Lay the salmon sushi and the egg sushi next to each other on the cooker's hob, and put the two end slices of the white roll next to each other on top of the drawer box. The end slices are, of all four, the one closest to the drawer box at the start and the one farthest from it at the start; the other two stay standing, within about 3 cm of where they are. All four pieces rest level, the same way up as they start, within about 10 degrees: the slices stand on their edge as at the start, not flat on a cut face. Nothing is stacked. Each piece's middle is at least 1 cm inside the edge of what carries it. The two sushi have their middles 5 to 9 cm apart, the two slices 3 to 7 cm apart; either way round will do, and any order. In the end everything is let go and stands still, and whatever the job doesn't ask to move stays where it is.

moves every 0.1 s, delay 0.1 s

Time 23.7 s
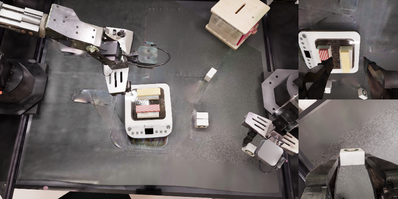C570 R575681278478591466416500555036 L487664327520598502493499600048

hold
R500488508
R500477517
R499469532499507501490
R498468542498513503490
R499476542498518504490
R500486539498520505490
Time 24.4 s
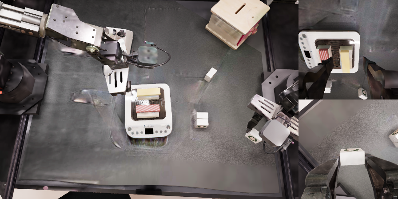C570 R575669289472590466422500563036 L487664327520598502493499600048

R503496536498520504490
R503499535498520504490
R502500534498521505490
R503501532498521505490
R503502530498521505490
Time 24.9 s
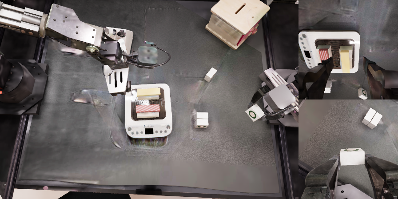C570 R575663305451583474450497586036 L487664327520598502493499600048

R502502530498520505490
R502502530498520505490
R502502531498521505490
R502503530498522504490
R502503530498522503490
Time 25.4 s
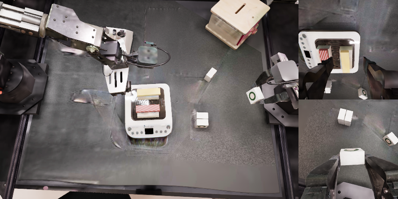C570 R576660318436576488481499598036 L487664327520598502493499600048

R502503530499521500490
R502502531499522499490
R502502531499523497490
R502500530498522496490
R501499530498521494490
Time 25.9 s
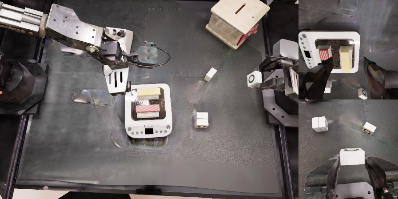C570 R577660329435575505511503599036 L487664327520598502493499600048

R501498531498523493490
R501497529497522493490
R501497528497520492490
R502497531497522492490
R501496531496522492490
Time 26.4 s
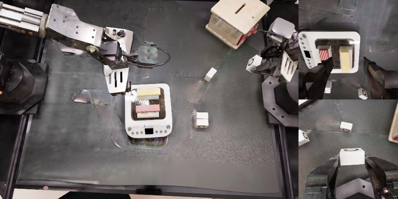C570 R578658341446581521544506590036 L487664327520598502493499600048

R501497529496521492490
R502497531496522493490
R502496531497521493490
R502496533497522493490
R502496534497521494490
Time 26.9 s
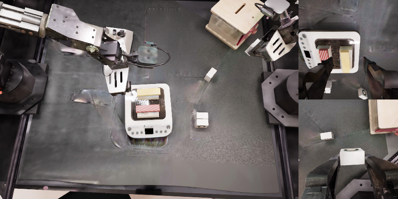C570 R579656354462587531571506570036 L487664327520598502493499600048

R502496534497522494490
R502495535498522494490
R502495536498522494490
R502495538499521495490
R504495539500522496490
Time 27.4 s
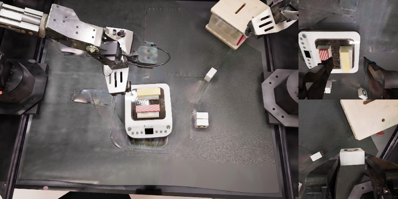C570 R580654368480591536591504542036 L487664327520598502493499600048

R504497540500522497490
R504497541501522497490
R504506538501518497490
R503512531502513498490
R502514525502510499490
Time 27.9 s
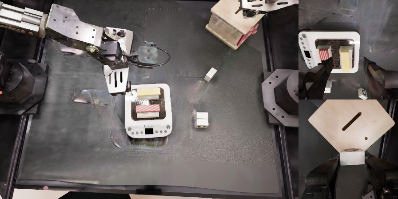C570 R581656384496592539600500509036 L487664327520598502493499600048

R502508518502506499490
R503509512501503499490
R503509508
R503510506
R504510504
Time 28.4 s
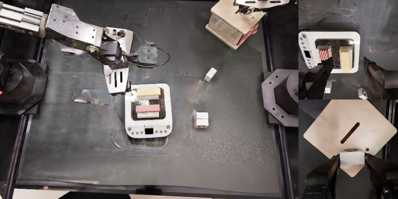C570 R581660389498591540600501503036 L487664327520598502493499600048

R505511502
R506512502
R507512501
R507512501
R507509500
